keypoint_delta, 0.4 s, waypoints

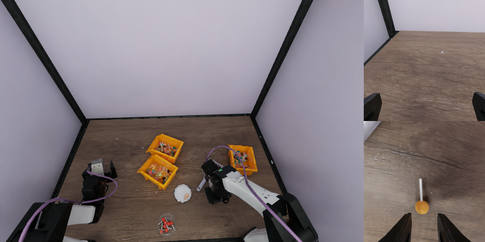R 167 837 257, 3 100 -3, 97 -2 25, 24. L -383 775 395, -26 23 94, 97 5 25, 87. Camera 873, 1 75 66, 100 -1 0

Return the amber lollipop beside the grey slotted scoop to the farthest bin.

R500503500490499502498501505 L500500500504500501495500499
